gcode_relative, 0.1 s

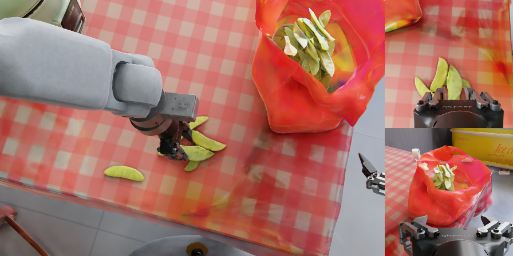R 300 -338 177, 79 22 -58, 26 -96 -1, 102. L 326 21 42, -12 -31 -94, -98 19 6, 40. Camera 96 14 1021, 27 0 -96, 0 -100 0

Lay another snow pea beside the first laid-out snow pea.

T2 G91 G1 X0.7 Y-0.9 Z-1.9
